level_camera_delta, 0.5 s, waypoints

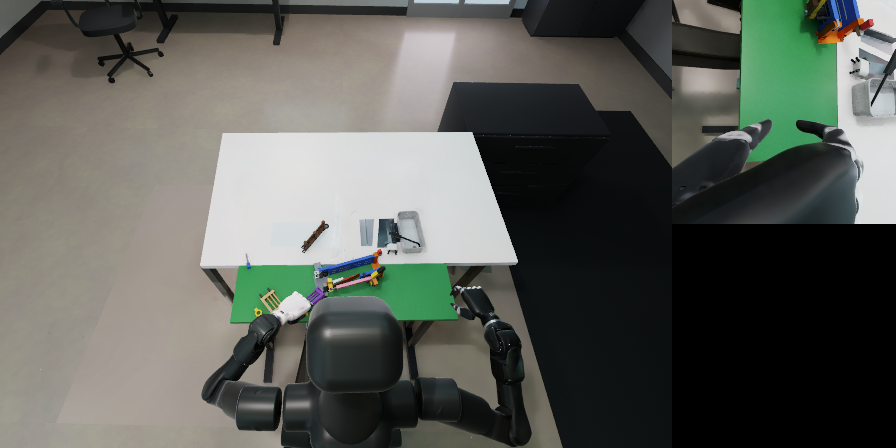R 397 1078 419, -44 82 36, -2 -41 91, 23, tips 2 91 166, 2 134 185, -10 96 122, -27 101 119, -48 106 117. L -100 1200 412, 22 97 9, 64 -22 73, 13, tips -4 107 162, -3 142 170, 7 110 114, 24 113 115, 42 111 114. Camera 1249, 1 83 56, 100 -1 0

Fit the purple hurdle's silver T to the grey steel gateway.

R500500501500500500504t500501500i500499500 L495491505480500482487t500500500i500500500
